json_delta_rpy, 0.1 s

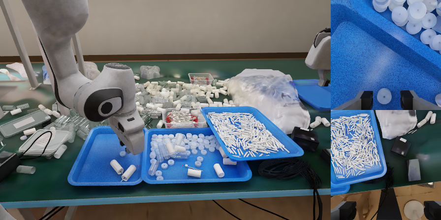R 324 -391 302, -3 0 -100, 0 -100 0, 78. L 335 194 39, -2 3 -100, -76 -65 0, 32. Camera -168 14 498, 85 7 -52, 8 -100 0

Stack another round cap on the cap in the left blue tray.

{"left": {"position": {"x": -7.6, "y": -10.1, "z": 0.8}, "rotation": {"roll": -0.1, "pitch": -0.4, "yaw": 3.9}, "grip": 0.42}}
